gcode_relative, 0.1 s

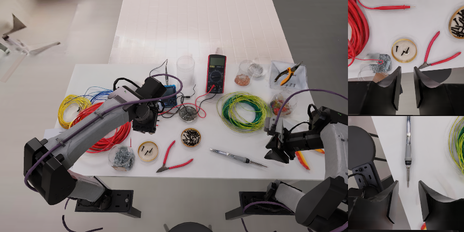R 155 -288 131, 14 66 -73, 95 -31 -10, 37. L 228 143 146, 29 -4 -96, -15 -99 0, 23. Camera -99 26 843, 49 3 -87, 2 -100 -2

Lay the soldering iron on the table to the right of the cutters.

T1 G91 G1 X0.0 Y0.0 Z0.0 A0.0 B0.0 C0.0 S37.7
T2 G91 G1 X0.0 Y0.0 Z0.0 A0.0 B0.0 C0.0 S22.8
